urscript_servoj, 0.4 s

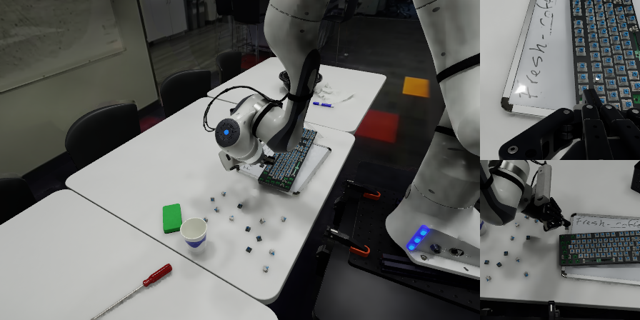R joints -4 35 2 -128 -79 134 -24, 480 -132 102, 4 -69 -72, -100 -5 -1, 2. Camera 154 567 689, 41 -68 -60, -87 -50 -2
servoj([-0.0619, 0.6163, 0.0337, -2.2388, -1.3789, 2.3304, -0.4138])
rq_move(248)

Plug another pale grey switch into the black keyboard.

servoj([0.0892, 0.8038, -0.0103, -2.1232, -1.4018, 2.0684, -0.3298])
rq_move(255)
